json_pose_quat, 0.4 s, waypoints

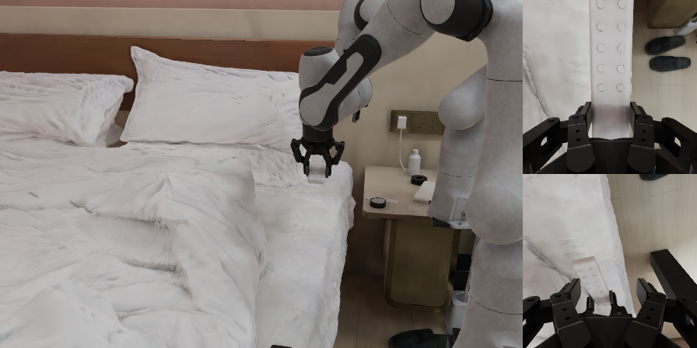R 331 -244 358, 6 34 -94, -98 22 2, 63. L 378 -105 248, 0 -27 -96, -100 -1 0, 41. Camera 238 1247 734, 20 -92 -34, -98 -21 0
{"right": {"position": [0.331, -0.244, 0.358], "rotation": [0.129, -0.615, 0.769, 0.115], "gripper": 0.063}, "left": {"position": [0.378, -0.105, 0.248], "rotation": [0.096, 0.704, -0.697, 0.095], "gripper": 0.041}}

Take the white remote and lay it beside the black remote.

{"right": {"position": [0.332, -0.244, 0.358], "rotation": [0.128, -0.615, 0.769, 0.115], "gripper": 0.064}, "left": {"position": [0.429, 0.015, 0.216], "rotation": [0.058, 0.709, -0.698, 0.082], "gripper": 0.001}}
